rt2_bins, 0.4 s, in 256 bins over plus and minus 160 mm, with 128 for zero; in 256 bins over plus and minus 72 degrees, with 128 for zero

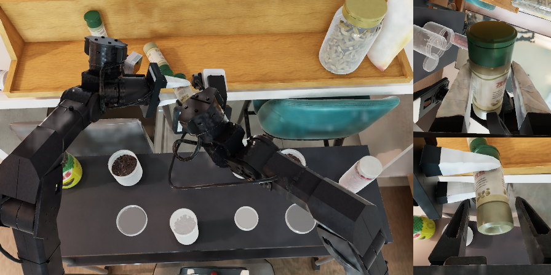R 390 60 165, 79 38 -48, 25 -91 -32, 49. L 431 80 149, 29 -86 -41, 28 -34 90, 36. Camera 6 15 776, 45 1 -89, 2 -100 -1

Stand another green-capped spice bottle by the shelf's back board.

0 122 125 132 128 128 128 122 128 128 127 128 128 128 255
